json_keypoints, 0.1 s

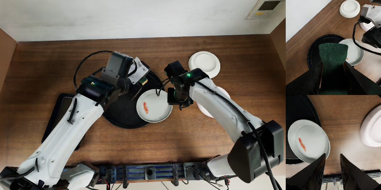R 297 -134 116, 7 -7 -99, -13 -99 6, 37. L 337 51 237, 46 -34 -82, -70 -71 -9, 46. Camera 69 27 791, 37 -1 -93, -4 -100 0
{"right": {"points": [287.6, -125.1, 235.7, 300.3, -105.6, 114.6, 292.8, -162.0, 118.2]}, "left": {"points": [281.9, 92.2, 335.3, 314.0, 27.7, 233.8, 359.9, 74.7, 239.9]}}

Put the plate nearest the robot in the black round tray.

{"right": {"points": [279.0, -121.3, 223.1, 288.3, -99.9, 102.1, 279.1, -155.8, 104.8]}, "left": {"points": [282.0, 92.2, 335.2, 315.3, 28.8, 233.9, 359.0, 73.6, 239.8]}}
